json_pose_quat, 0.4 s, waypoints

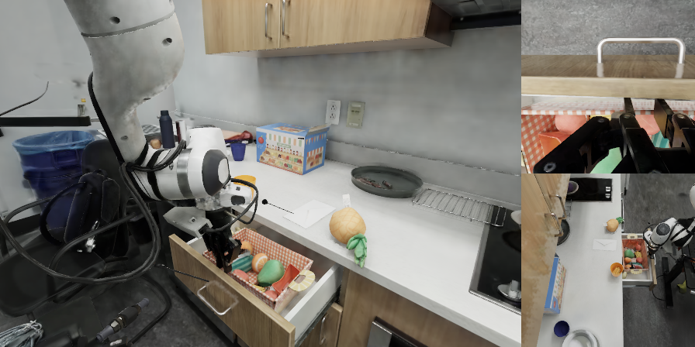R 465 93 163, 0 -13 -99, -4 99 -13, 26. Camera 175 -341 616, 65 67 -37, 72 -70 0
{"arm": {"position": [0.465, 0.093, 0.163], "rotation": [0.003, 0.019, -0.998, 0.065], "gripper": 0.026}}

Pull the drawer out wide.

{"arm": {"position": [0.338, 0.084, 0.163], "rotation": [-0.002, 0.020, -0.997, 0.068]}}
